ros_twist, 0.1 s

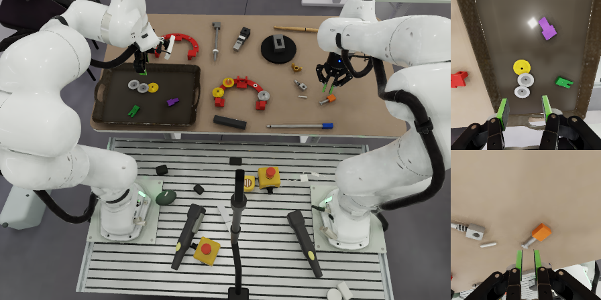R 401 -341 63, -28 5 -96, -31 -95 4, 20. L 415 337 151, 0 8 -100, -100 0 0, 53. Camera -313 9 1073, 41 2 -91, 4 -100 -1

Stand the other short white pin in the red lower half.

right_twist: {linear: {x: 0.001, y: 0.056, z: 0.012}, angular: {x: -0.05, y: 0.11, z: 1.12}}
right_gripper: {position: 0.021}
left_twist: {linear: {x: 0.000, y: 0.000, z: 0.000}, angular: {x: 0.00, y: 0.00, z: 0.00}}
left_gripper: {position: 0.053}
